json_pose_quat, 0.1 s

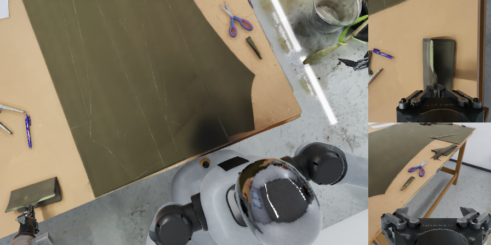R 309 -576 182, 70 41 -58, 52 -86 1, 102. L 220 708 71, 59 9 -80, -81 6 -59, 9. Camera 117 140 1267, 15 -6 -99, -38 -92 0
{"right": {"position": [0.309, -0.576, 0.182], "rotation": [0.117, -0.855, -0.241, -0.444], "gripper": 0.102}, "left": {"position": [0.220, 0.708, 0.071], "rotation": [0.255, -0.662, 0.681, -0.184], "gripper": 0.009}}

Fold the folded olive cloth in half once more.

{"left": {"position": [0.213, 0.708, 0.058], "rotation": [0.262, -0.660, 0.677, -0.195], "gripper": 0.000}}
